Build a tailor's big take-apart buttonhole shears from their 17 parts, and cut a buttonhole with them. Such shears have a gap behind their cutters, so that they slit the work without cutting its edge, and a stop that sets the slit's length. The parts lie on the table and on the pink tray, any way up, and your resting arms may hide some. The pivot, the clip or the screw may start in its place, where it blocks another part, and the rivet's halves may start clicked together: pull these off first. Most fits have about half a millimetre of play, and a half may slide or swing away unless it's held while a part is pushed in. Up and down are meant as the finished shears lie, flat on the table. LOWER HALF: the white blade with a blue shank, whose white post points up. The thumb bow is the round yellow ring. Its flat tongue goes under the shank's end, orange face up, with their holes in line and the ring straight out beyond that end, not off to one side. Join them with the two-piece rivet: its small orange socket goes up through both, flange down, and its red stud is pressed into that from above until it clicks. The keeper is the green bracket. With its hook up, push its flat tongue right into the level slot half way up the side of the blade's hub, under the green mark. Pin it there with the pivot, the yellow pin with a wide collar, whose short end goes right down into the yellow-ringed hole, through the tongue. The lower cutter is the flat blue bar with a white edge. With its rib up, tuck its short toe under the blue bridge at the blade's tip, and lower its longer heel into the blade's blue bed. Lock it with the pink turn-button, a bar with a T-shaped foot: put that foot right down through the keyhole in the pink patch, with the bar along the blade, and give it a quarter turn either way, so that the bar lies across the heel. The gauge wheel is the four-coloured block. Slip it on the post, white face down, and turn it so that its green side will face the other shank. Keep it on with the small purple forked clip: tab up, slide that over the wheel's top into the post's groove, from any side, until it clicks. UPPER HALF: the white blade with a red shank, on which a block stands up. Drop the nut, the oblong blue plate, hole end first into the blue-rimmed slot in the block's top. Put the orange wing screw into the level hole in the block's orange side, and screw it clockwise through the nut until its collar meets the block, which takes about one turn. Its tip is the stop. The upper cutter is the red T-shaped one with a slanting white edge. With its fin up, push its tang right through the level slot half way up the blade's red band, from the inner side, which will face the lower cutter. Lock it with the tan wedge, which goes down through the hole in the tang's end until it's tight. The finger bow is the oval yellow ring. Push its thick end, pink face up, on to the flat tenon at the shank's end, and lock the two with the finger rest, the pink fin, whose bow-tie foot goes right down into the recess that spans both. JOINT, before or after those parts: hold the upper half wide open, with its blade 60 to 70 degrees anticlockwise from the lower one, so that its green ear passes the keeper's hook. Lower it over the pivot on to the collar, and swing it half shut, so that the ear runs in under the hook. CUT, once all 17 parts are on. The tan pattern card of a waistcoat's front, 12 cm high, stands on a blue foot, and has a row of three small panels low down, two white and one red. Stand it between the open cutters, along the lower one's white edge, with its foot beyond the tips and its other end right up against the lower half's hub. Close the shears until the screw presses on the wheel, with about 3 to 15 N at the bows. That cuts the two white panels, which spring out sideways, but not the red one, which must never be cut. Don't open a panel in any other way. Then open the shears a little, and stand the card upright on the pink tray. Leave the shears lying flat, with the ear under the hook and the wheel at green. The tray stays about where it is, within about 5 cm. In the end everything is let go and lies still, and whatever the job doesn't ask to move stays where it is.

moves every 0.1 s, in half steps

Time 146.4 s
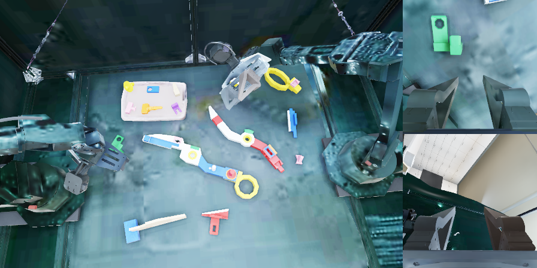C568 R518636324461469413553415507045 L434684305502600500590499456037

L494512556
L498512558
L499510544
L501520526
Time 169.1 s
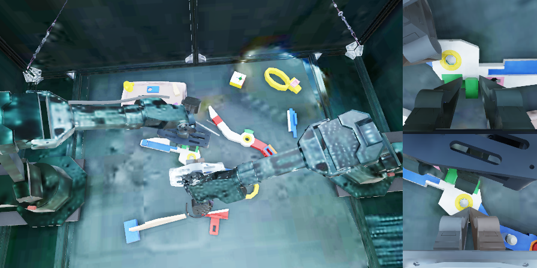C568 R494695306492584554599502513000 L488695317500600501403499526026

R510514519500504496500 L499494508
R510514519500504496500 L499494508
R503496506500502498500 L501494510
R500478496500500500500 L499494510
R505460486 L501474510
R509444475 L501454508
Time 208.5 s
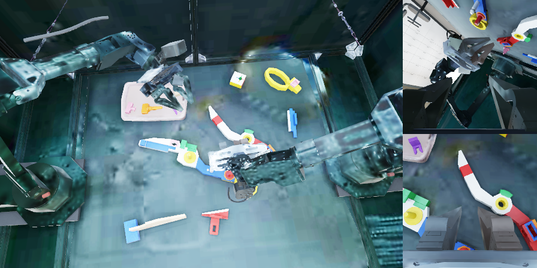C568 R521679316489581558598500518025 L490651331569535437543550575054

R562498518496508500500
R572502520496510500500
R584504523496510500500
R563504516496508500500
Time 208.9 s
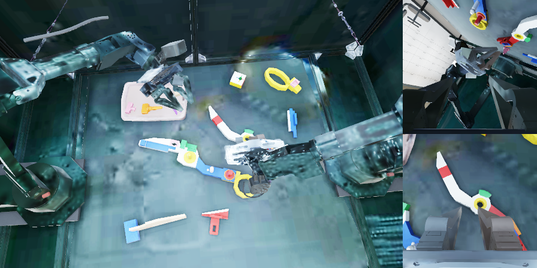C568 R531679318491582557599501514025 L490651331569535437543550575054

R563504516496508500500
R574508520496508498500
R586508525494510497500
R564508519496508498500
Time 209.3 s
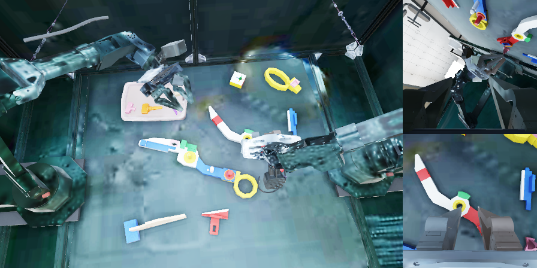C568 R544679322494583555600501509025 L490651331569535437543550575054

R565510517496508498500
R575512518496510498500
R584514523496512498500
R562514518496508498500
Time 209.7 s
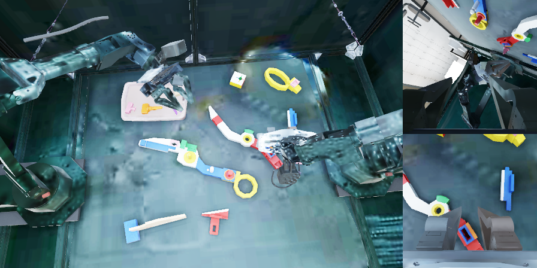C568 R555679325497584554600501504025 L490651331569535437543550575054

R559516516496508498500
R561520514496508496500
R561520514496508496500
R553520513498506496500
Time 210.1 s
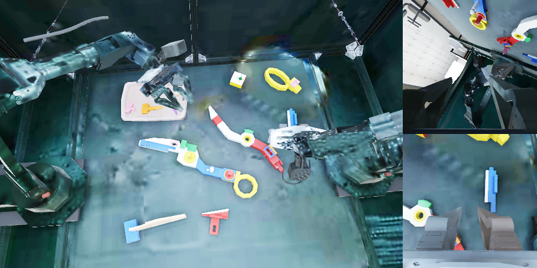C568 R564681327499586552600501500025 L490651331569535437543550575054

R543518510498506496500
R529514507
R523518506
R522522504
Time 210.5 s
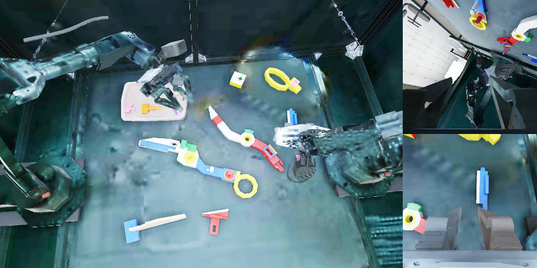C568 R568682328500586551600501498025 L490651331569535437543550575054

R522524504498502496500
R522522504
R522522504
R522522504500504496500
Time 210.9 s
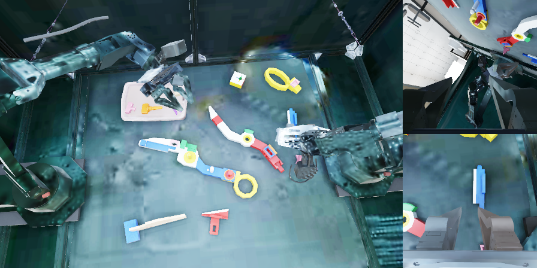C568 R570685328500586551600501497025 L490651331569535437543550575054

R518518504
R514514503
R512512503
R512512503
R512512503
R512512501
R512512501
R512512501
R512512501
R512512501
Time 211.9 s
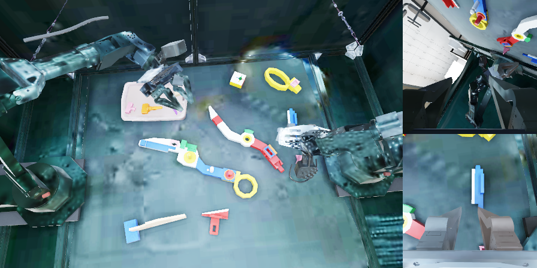C568 R571685328501586551600501496025 L490651331569535437543550575054

R512512501
R508510501
R508508501
R506508501
R508508501
R508508501
R508508501
R506506501
R506506501
R504504500
R504504500
R506506501
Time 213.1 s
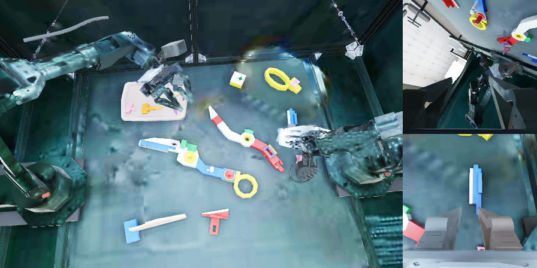C568 R572686328502586551600500496025 L490651331569535437543550575054

R504504500
hold
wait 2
R510504519
R516506538
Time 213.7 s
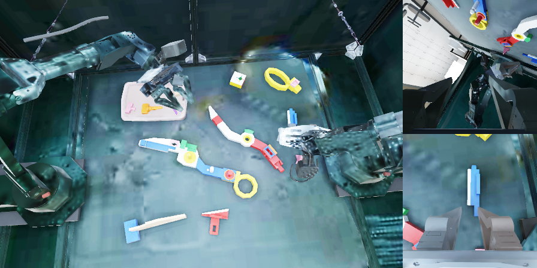C568 R573687329503586551600499496025 L490651331569535437543550575054

R521510550
R521512546
R513508531
R508514521
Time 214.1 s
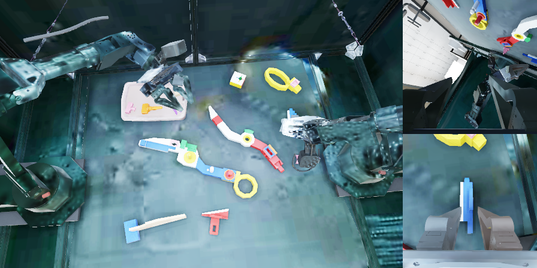C568 R576689337504586550600499494025 L490651331569535437543550575054

R505518515
R505522513
R505520511
R503512506
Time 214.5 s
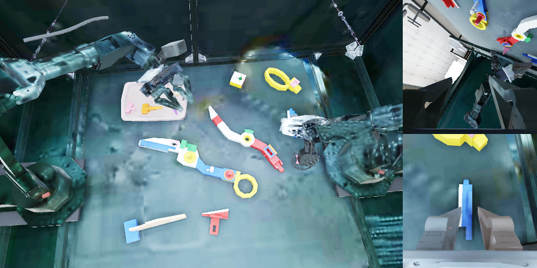C568 R577692339503586550600499496025 L490651331569535437543550575054

R502512502
R500514500
R500516500
R502518500
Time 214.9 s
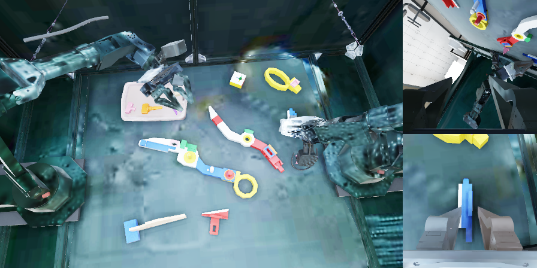C568 R577695339503586550600500495025 L490651331569535437543550575054

R502512500
R500506500
hold
hold
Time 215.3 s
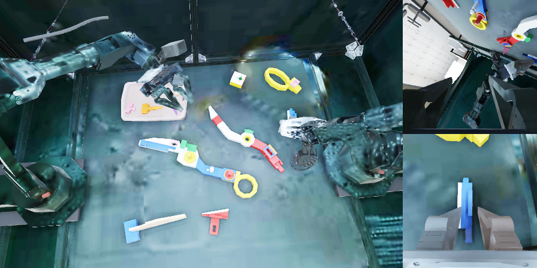C568 R577696339503586550600499496025 L490651331569535437543550575054

hold
hold
R502502500500500500475
R500500500500500500475
R502500500500500500487
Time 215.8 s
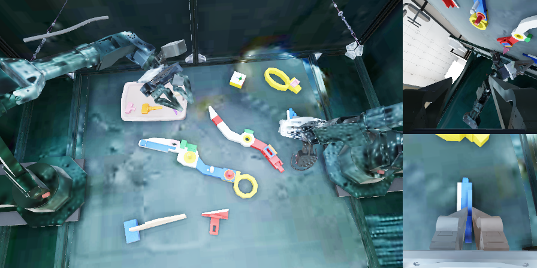C568 R577696339503586551600500496006 L490651331569535437543550575054

R502500500500500500496
hold
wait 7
R496474500500498500496 L480508518504498502460
R490450495498494500496 L462516534508496503460
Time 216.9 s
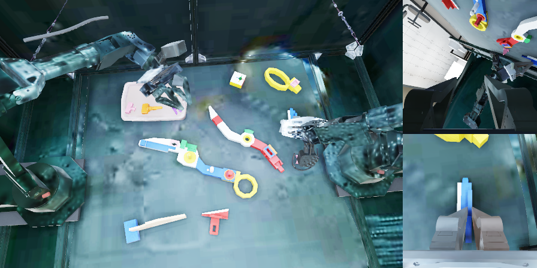C568 R578694339503586550600498497006 L489652332569536437543550575031

R454432479494478497496 L430530559518494504460
R413426465490462495496 L406540573524490504478
R380436455488450495496 L389552567531490507494
R364448454486446495496 L384560554537492510500
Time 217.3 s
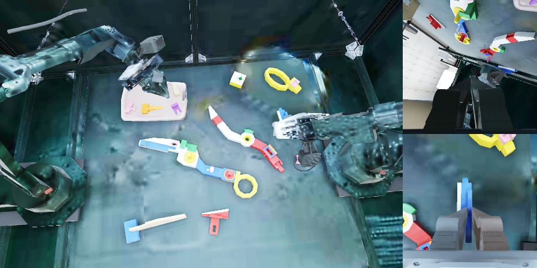C568 R564684334496589545598493521006 L473659343570547447538539584000

R356460455488446497496 L387574521545496513500
R351468459490448499496 L392584493549498515500
R349474460490450501496 L413586451548502519500
R345476462492450503496 L429588424544506521500
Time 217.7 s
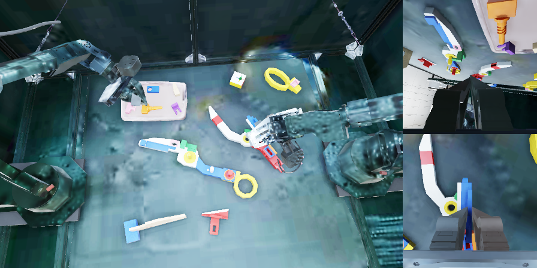C568 R541680328487593536586492551006 L456673341566566464535515592000

R345480466494450503496 L458584401538510518500
R345482466495450506496 L477582387532512517500
R344484468495452508496 L492576405521510514500
R344484470497452510496 L495572427513506509500
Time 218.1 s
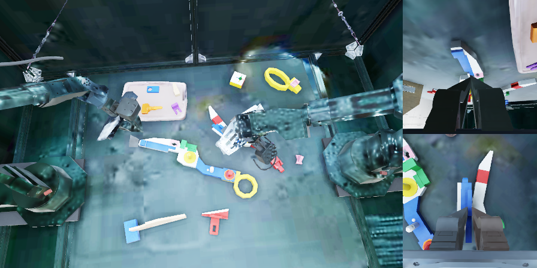C568 R515680324478594527566494575006 L454685324558577474540500591000

R344486474497454510496 L496562461505502507500
R344488476499454512496 L492556481
R343492480499456514496 L489550489
R343494480501456514496 L483546490496498504500
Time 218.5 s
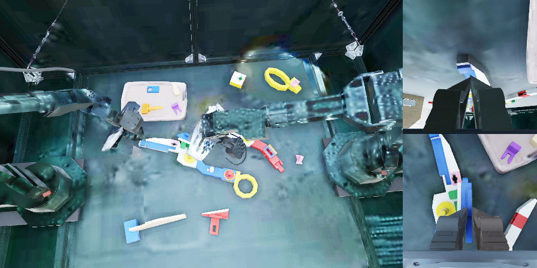C568 R490683320469593517541497591006 L454692321558578477541497591000

R355500485503460514496 L485532490496498504500
R366506488502464516496 L487522493496498504500
R408514493501478512496 L489520491493500505500
R444520496499490510496 L489518493495500506500
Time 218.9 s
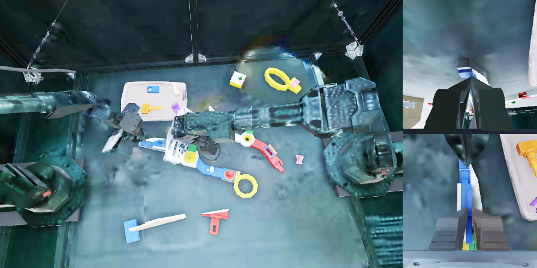C568 R472689318462592511523498597006 L453693321558578477541497591000

R472506499499496508495 L487518491495500506500
R484494498499498506495 L487518493495500506500
R490490497 L489518493495500506500
R490490495 L487518491495500506500
